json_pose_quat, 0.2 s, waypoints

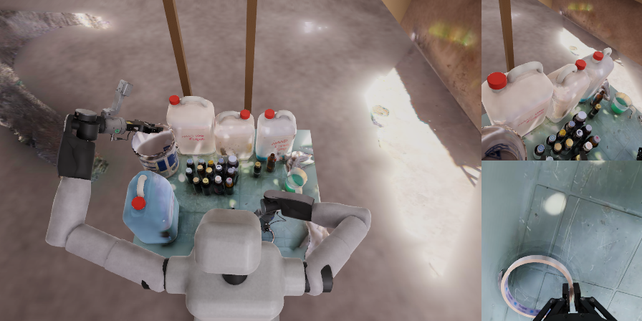R 298 -113 29, -1 5 -100, 97 26 1, 5. L 530 325 470, 50 -57 -65, -60 -77 22, 45. Camera -166 -13 1310, 55 0 -84, 2 -100 1
{"right": {"position": [0.298, -0.113, 0.029], "rotation": [0.018, -0.608, -0.793, -0.017], "gripper": 0.005}, "left": {"position": [0.530, 0.325, 0.470], "rotation": [0.227, 0.873, -0.251, 0.352], "gripper": 0.045}}

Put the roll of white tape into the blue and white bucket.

{"right": {"position": [0.324, -0.101, 0.067], "rotation": [0.053, -0.612, -0.785, -0.084], "gripper": 0.000}, "left": {"gripper": 0.044}}
